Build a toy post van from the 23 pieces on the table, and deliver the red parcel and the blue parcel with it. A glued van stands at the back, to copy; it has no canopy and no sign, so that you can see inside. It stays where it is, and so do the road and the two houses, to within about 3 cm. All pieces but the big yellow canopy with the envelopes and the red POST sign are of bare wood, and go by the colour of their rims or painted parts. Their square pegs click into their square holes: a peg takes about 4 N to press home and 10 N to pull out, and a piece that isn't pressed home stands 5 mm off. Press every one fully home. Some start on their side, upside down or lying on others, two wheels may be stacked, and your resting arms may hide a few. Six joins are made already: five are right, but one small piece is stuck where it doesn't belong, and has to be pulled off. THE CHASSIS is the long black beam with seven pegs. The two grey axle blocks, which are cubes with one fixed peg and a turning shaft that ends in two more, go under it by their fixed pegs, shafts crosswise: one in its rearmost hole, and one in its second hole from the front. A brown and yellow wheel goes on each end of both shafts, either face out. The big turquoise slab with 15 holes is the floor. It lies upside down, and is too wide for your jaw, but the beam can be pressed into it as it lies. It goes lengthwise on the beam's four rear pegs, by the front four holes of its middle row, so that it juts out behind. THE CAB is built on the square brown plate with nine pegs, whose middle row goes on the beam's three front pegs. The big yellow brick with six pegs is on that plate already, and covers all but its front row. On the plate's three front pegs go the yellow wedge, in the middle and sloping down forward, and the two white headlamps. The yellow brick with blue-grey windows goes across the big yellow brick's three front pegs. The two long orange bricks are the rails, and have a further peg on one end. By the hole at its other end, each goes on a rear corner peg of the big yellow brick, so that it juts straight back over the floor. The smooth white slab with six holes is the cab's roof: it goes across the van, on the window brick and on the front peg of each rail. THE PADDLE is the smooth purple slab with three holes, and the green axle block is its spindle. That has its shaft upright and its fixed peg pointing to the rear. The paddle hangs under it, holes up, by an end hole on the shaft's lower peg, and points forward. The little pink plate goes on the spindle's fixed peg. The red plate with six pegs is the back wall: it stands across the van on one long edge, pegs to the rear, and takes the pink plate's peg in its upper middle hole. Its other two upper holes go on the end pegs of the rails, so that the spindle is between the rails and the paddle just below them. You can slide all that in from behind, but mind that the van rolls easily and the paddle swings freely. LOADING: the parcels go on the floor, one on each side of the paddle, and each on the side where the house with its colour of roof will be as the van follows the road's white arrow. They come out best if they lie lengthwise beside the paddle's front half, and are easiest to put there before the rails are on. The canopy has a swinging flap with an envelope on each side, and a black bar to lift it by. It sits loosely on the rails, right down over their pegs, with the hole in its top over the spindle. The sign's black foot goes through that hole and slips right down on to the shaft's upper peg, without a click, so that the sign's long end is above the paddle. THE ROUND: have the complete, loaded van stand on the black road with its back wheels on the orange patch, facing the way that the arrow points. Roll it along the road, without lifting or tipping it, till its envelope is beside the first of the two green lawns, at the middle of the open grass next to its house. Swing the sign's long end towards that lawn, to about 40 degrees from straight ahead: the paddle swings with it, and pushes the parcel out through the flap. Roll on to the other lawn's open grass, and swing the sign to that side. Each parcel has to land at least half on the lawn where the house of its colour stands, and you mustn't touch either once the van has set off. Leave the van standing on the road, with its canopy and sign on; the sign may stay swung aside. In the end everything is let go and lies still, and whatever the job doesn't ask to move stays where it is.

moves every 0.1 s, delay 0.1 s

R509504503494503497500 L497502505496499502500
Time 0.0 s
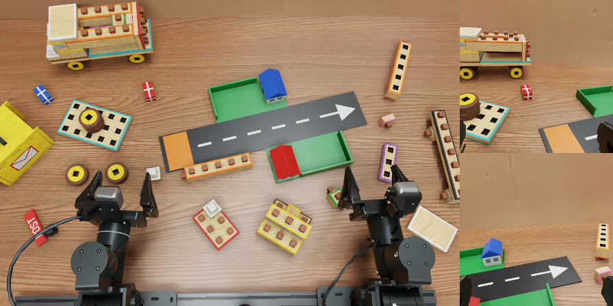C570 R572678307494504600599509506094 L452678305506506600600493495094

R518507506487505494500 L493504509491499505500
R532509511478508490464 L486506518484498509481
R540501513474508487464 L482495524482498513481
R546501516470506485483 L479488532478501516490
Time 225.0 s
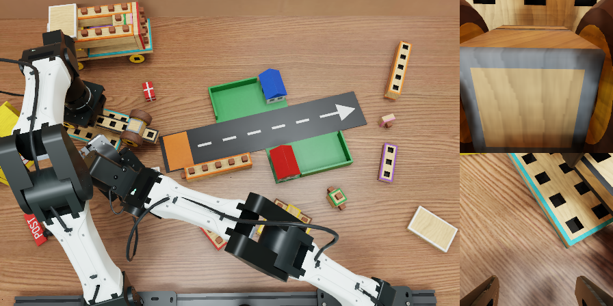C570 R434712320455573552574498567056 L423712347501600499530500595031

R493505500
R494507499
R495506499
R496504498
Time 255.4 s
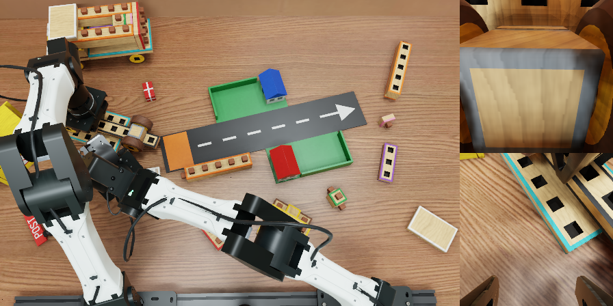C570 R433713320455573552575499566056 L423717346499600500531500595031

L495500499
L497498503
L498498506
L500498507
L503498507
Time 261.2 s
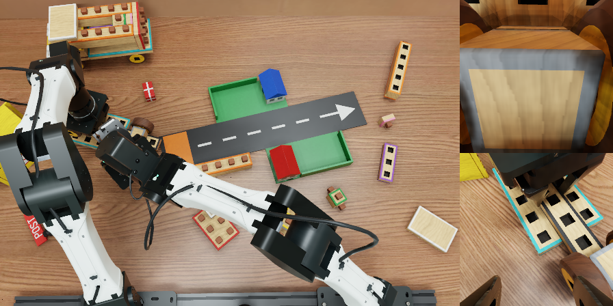C570 R445693326444566549571509570053 L423716343501600495529505596031

R556424516507494513500 L492448524507502502490
R555434500507491512500 L500448520507503499490
R555437493508489512500 L507451514507504497490
R559439488510489512500 L529458500507507488490
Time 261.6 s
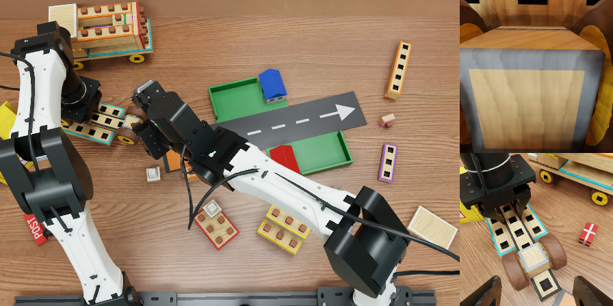C570 R464671332434554553568512572053 L422702346500600496530504595031

R561441484512489512500 L549462490509510480490
R562447476514489511500 L569458479510513473490
R562453471515489510500 L581451475512515470490
R563461463517489509500 L585449475512515467490
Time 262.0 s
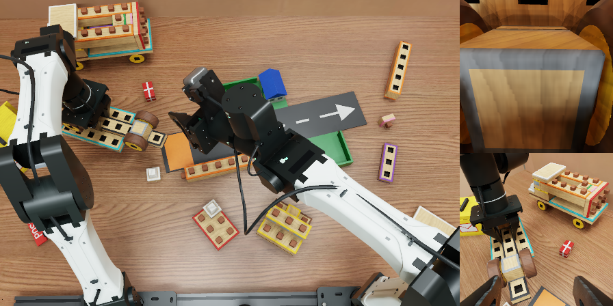C570 R486653327425537555562510578053 L437698338519598495539497592031

R563467458519488509500 L586453474511514466490
R561477450521488507500 L585456472508514465490
R558485445523488506500 L586456470506513464490
R552498439526488504500 L586454470505513463490
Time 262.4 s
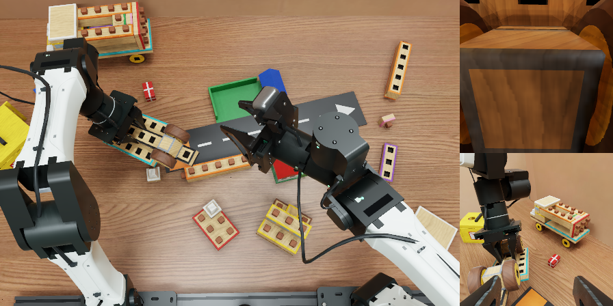C570 R509643314419516556556498583053 L461691327546589492548483586031

R549508436528488502500 L586453468504512462490
R541524435530489499500 L585451468503511461490
R534533436533489497500 L585450467502510461490
R516535450528490495500 L584448468500509461490
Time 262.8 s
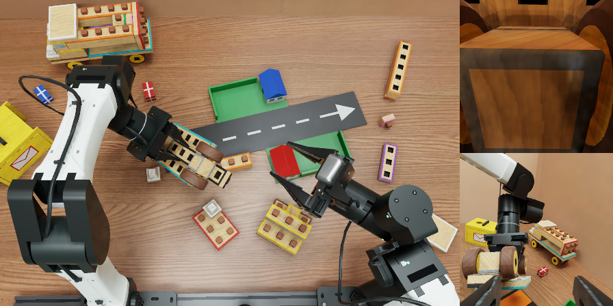C570 R526646294415493553552470580053 L485685314568571481552472581031

R502532465523491494500 L583447468499509460490
R491522483513494496500 L572449472497507463490
R488512495506497497500 L560450476495505467490
R491506500 L538455486496501475490
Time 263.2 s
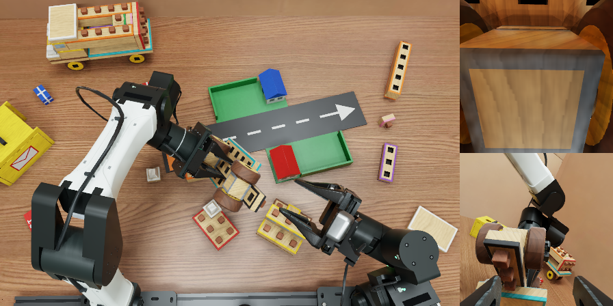C570 R525652285411486542544452576053 L507680304581550470552460575031

R497506505 L522459493497499481490
R501503504 L512464497498498486490
R501502503 L509467499500498488490
R500502502 L508469500501499488490
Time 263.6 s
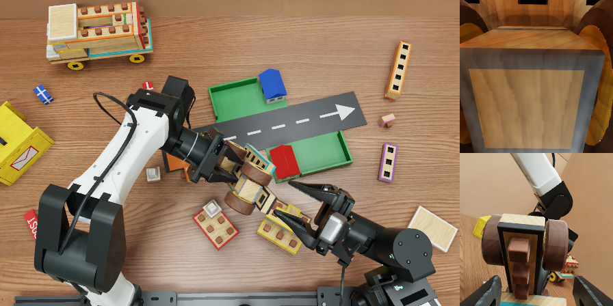C570 R524653286411487543544452576053 L511678303584544469549460577031

R500503502 L508469499502499489490
R500503502 L507473500502500489490
R500503502 L506478500501500492490
R500503501 L505485502501500494490
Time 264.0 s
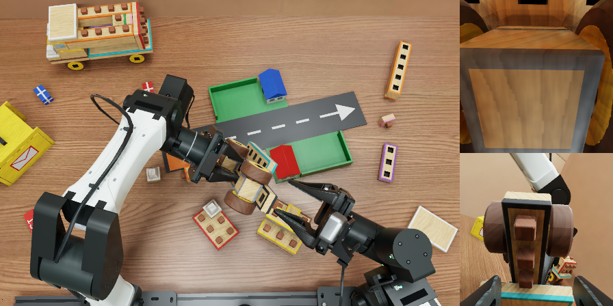C570 R524653286411487544544452576053 L512673302587538470546456578031

R500503500 L504490503501500496490
R500502500 L502493503
L501496502
hold
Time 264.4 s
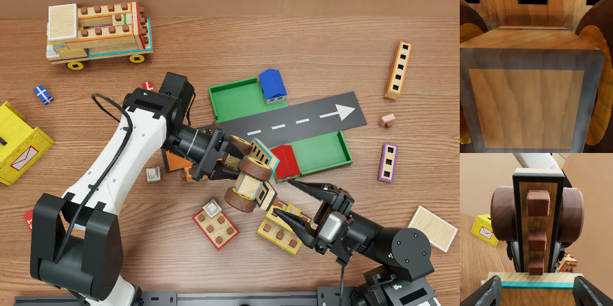C570 R524653286411487544544452576053 L513670303589535471544454577031

hold
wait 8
R496501503
R492502507499498500500
R486502510
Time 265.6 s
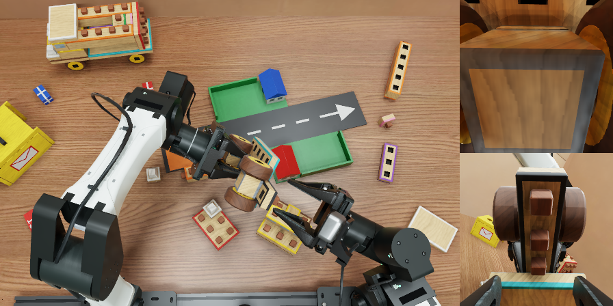C570 R523653287411486543544452576053 L513670303589535471544454577031

R484502511
R485496509
R488490509501503501500
R491486509503503502500
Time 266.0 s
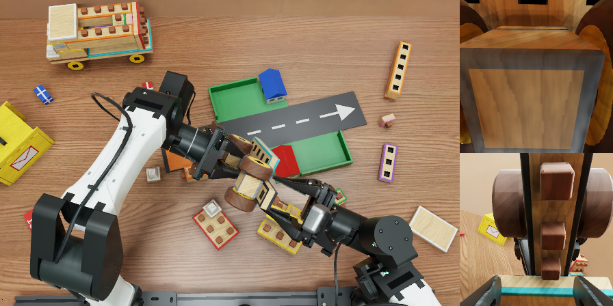C570 R518658289409491541541455580053 L513670303589535471544454577031

R493482508504503503500
R494482508504502502500
R493482507503502502500
R492482507503502502500
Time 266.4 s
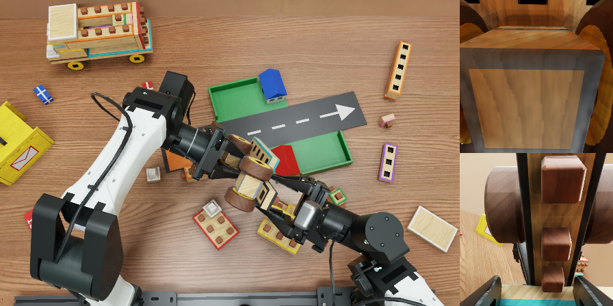C570 R515657290410490542542455579053 L513670303589536471544454577031

R493484507503502502500
R496484506503502502500
R498486505503502502500
R499486505502502502500
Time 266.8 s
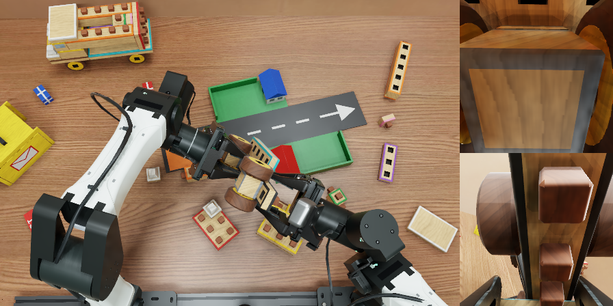C570 R514656291410490542542454578053 L513671303588536471544454577031

R499486504502501502500
R499486504502501502500
R499487504502501502500
R500489503
